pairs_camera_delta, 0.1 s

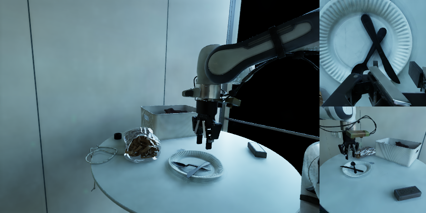R 164 139 589, -4 99 12, 38 13 -92, 51. Camera 343, 4 -99 -16

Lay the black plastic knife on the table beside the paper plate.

position x=-10 y=+17 z=+2 rotation rx=+1.9 ry=-11.2 rz=-1.1 grip=-4
